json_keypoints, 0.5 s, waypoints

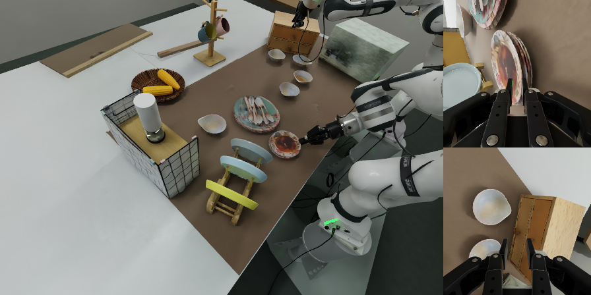R 733 -260 259, 38 -41 -83, 57 -61 56, 30. L 291 282 49, 55 61 -57, -38 -42 -82, 16. Camera 263 988 723, 31 -50 -81, -74 -66 11
{"right": {"points": [688.0, -211.0, 358.3, 719.2, -245.0, 244.7, 747.6, -275.4, 272.7]}, "left": {"points": [225.3, 208.6, 117.6, 284.6, 274.0, 34.3, 298.3, 289.1, 63.6]}}

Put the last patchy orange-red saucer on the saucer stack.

{"right": {"points": [688.1, -211.0, 358.1, 719.6, -245.4, 244.8, 747.6, -275.3, 272.4]}, "left": {"points": [209.8, 192.7, 117.0, 269.7, 258.8, 34.8, 283.0, 273.4, 63.8]}}
